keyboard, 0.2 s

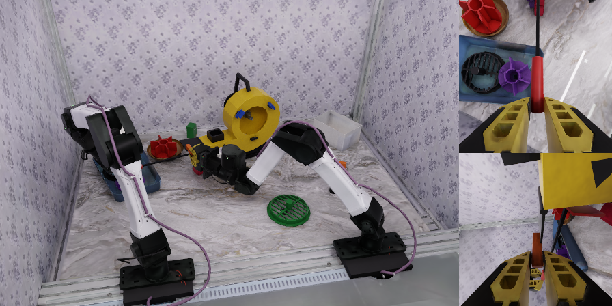R -127 813 1133, -74 -3 67, -9 99 -5, 14. L -345 804 1029, 41 88 26, 59 -4 -81, 18. Camera 941, 0 58 81, 100 0 0

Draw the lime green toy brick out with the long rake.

R> x14 L> d4 f1 w3 x18
